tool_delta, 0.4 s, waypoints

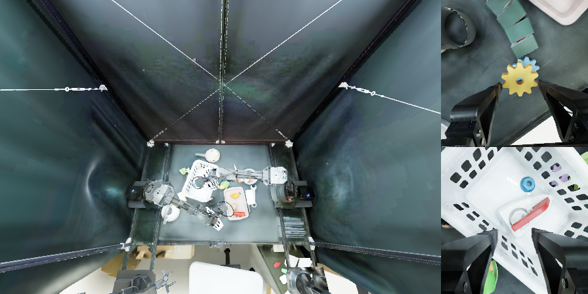R -68 1109 287, -36 93 0, -41 -16 90, 35. L -30 1200 61, 6 99 10, 69 2 -72, 52. Camera 1269, 2 90 44, 100 -2 0

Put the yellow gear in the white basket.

R416493481506492509516 L470445446495501482459
